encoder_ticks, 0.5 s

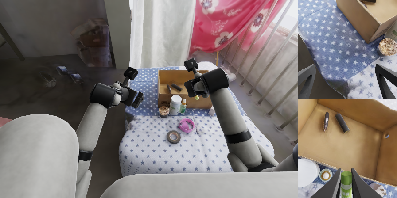R joints -1 13 -16 -132 -14 85 -11, 567 -146 160, 69 0 -72, 26 -93 25, 14. L joints 6 23 -8 -136 -7 68 -36, 545 118 135, 61 -41 -67, -57 -82 -2, 89. Torso joints 317. Base. Camera 65 62 597, 70 -2 -71, -2 -100 1
2032,2191,1866,546,1888,3013,1924,14,2111,2308,1960,500,1970,2824,1641,89,317,0,0,2048

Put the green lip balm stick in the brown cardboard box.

1923,2175,1919,753,1900,2909,1870,8,2111,2308,1960,500,1970,2824,1641,89,317,0,0,2048
